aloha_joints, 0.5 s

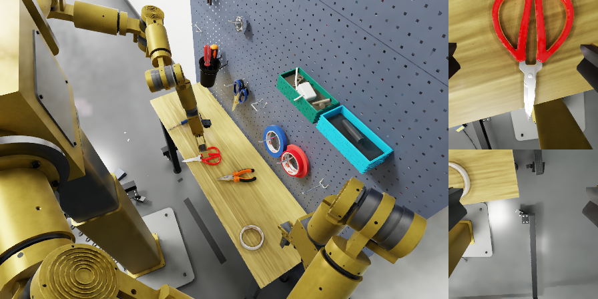R joints -49 41 86 -100 57 135 29, 424 -463 238, -1 -1 -100, 1 -100 1, 91. L joints 19 88 9 -81 -65 79 -90, 373 90 63, 13 -3 -99, -16 -99 1, 91. Camera 198 -560 984, 22 54 -82, 93 -38 0
[0.333, 1.538, 0.164, -1.421, -1.130, 1.373, -1.579, 1.00, -0.849, 0.710, 1.496, -1.751, 0.995, 2.362, 0.498, 1.00]

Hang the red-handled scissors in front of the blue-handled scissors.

[0.315, 1.566, 0.210, -1.394, -1.129, 1.335, -1.582, 1.00, -0.849, 0.710, 1.496, -1.751, 0.995, 2.362, 0.498, 0.99]
